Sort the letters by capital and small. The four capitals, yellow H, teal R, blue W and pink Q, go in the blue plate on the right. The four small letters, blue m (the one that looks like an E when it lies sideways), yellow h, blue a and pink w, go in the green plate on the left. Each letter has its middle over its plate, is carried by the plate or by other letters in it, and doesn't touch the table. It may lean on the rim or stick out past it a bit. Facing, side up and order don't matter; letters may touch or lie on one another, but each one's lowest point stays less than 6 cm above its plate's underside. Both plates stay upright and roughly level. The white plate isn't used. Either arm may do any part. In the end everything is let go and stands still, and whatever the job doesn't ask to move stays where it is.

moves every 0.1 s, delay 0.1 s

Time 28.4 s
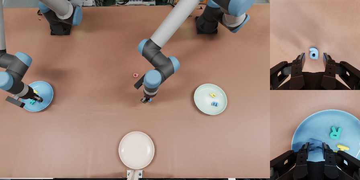C570 R349752326500600500408500540028 L516755327501600500568500573041

R500514500 L499514500
R500515500 L500514500500501500500
R500513501 L501512500
R500510501 L501509501
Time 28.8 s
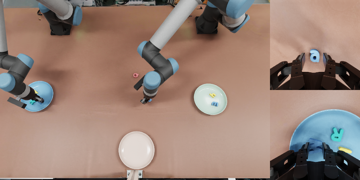C570 R349756325500600500408500540028 L516759327500600500568500573041

R500506501501500500514 L501505501500500500460
R500504501501500500512 L501502501500500500460
R500503501500500500512 L501501501500500500460
R500502500500500500507 L502501501501500500474
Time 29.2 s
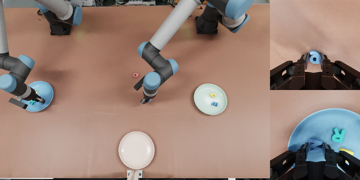C570 R349758326500600500408500540036 L516760327500600500569500573023

L502500501501500500479
L501500501501500500479
L501501501500500500479
hold
